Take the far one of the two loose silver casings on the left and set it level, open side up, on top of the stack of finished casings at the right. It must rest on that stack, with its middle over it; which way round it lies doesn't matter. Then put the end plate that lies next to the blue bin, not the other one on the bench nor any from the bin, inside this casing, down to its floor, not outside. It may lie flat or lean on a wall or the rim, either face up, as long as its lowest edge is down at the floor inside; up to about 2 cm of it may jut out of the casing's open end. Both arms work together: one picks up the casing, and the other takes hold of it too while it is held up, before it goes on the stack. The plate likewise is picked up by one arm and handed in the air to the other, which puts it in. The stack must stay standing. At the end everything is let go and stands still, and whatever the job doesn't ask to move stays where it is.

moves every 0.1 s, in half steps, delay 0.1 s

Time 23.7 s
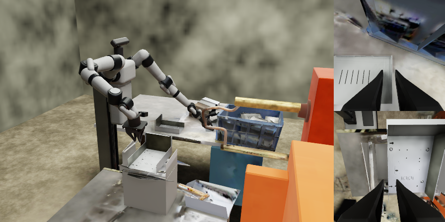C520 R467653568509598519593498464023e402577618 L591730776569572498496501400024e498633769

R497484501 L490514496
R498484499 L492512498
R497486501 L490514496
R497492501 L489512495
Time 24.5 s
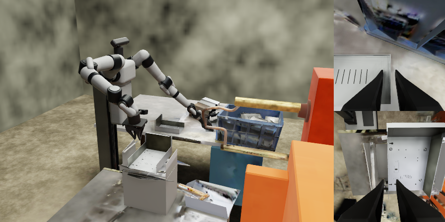C520 R467651567509598519593498464023e402576618 L591731775568573497496501400024e498634769

L498502503500500500476
L496504502500500500490
L497502501
L497502501
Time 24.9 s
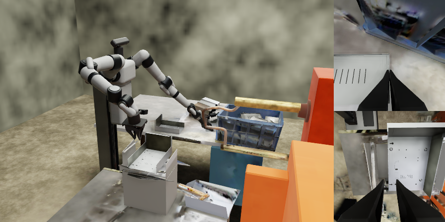C520 R467651568509598519593499464023e402576618 L590732775568573497496500400002e498634769

hold
hold
hold
hold
hold
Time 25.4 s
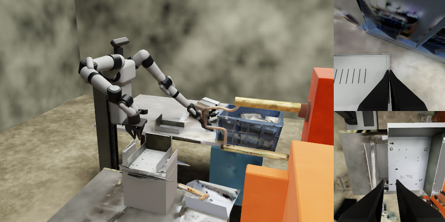C520 R467650568509598519593499464023e402576618 L590732775569573497495500400002e498634769

Le499502502
L502498501e496504510
L505496503e493506519
L507490504496500500498e489508529
